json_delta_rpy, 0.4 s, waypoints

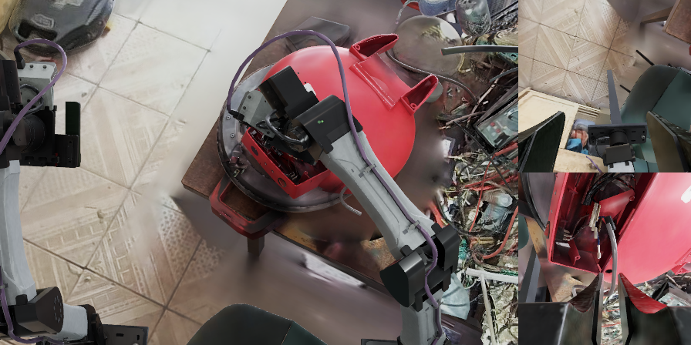R 347 -80 218, 34 13 -93, 89 -37 27, 15. L 273 347 306, 44 -3 -90, -2 -100 3, 87. Camera -120 -18 1306, 35 2 -94, 6 -100 0

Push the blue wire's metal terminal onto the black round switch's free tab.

{"right": {"position": {"x": 1.4, "y": 17.4, "z": -3.3}, "rotation": {"roll": -1.8, "pitch": -1.1, "yaw": 3.7}, "grip": 0.16}}
